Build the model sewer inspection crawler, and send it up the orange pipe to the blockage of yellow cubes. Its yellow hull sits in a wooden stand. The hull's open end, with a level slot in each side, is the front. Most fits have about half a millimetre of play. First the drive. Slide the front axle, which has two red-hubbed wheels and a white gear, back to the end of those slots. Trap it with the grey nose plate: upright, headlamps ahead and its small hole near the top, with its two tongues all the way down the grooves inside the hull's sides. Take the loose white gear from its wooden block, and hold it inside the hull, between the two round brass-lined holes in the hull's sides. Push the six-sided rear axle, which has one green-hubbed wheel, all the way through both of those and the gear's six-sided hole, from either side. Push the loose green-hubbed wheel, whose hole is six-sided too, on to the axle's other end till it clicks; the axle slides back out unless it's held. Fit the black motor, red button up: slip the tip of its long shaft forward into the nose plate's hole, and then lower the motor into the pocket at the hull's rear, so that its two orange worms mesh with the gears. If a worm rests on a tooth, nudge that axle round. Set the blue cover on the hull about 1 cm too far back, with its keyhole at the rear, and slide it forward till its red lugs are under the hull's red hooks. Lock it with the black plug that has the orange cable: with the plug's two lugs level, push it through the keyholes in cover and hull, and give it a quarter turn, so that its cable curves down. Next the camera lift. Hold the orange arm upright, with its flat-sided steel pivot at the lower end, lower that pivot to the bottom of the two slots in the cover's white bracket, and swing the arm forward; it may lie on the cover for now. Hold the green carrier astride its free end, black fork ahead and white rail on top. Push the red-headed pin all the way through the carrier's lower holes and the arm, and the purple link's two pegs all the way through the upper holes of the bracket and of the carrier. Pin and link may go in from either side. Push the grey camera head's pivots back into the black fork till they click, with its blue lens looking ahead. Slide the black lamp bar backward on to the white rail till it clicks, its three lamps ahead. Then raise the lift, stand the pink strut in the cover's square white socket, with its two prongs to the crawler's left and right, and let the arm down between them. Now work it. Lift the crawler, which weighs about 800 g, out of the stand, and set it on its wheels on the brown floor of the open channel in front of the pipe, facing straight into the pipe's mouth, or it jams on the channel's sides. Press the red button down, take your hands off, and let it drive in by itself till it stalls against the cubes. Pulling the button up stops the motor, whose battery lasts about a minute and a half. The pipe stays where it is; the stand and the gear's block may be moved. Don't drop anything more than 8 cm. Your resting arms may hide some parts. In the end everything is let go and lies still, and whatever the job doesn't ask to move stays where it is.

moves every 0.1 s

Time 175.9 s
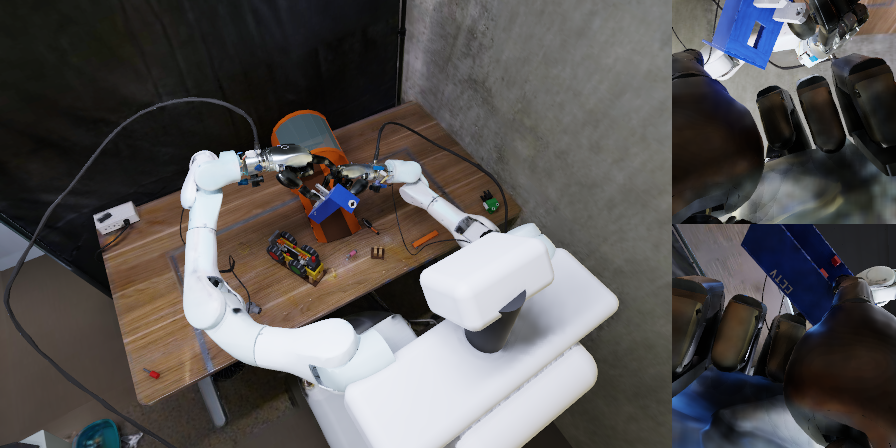C556 R499732424448505415578545456038e605741397 L493700413560578479552482583065e439697328

L495507515503494523500
L500512510502495517500e492476493
L505518506501496513500e493482491
L503516502499498508500
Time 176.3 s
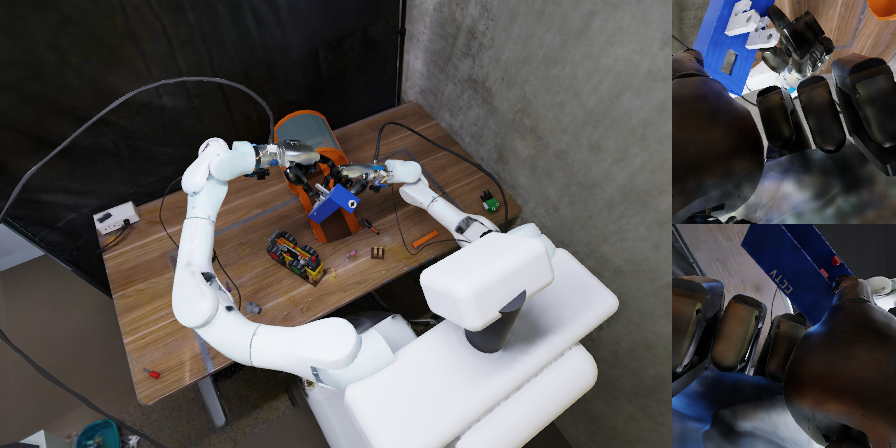C556 R499732424448505415578545456038e605741397 L493706418538592486549493587065e436689326

L503505499
hold
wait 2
L502509499
L505515498
